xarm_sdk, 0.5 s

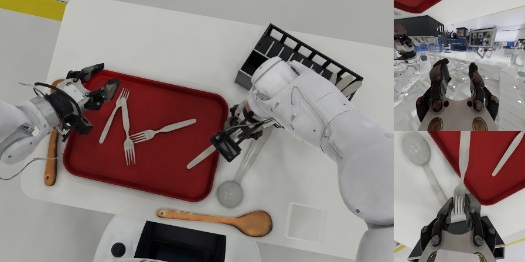R 402 -77 71, -27 21 -94, 59 81 0, 25. L 441 243 192, 75 -54 -38, 58 82 -3, 44. Camera 227 -11 998, 16 4 -99, 22 -98 0
right.set_servo_cartesian([401.7, -77.4, 70.7, 179.7, -20.0, 143.8])
right.set_gripper_position(177)
left.set_servo_cartesian([440.8, 242.9, 191.6, -175.7, 67.7, 148.6])
left.set_gripper_position(313)

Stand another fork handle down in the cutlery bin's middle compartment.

right.set_servo_cartesian([433.9, -96.3, 105.2, 178.6, -9.4, 147.6])
right.set_gripper_position(0)
left.set_servo_cartesian([409.1, 231.0, 165.2, -170.1, 59.6, 160.2])
left.set_gripper_position(316)
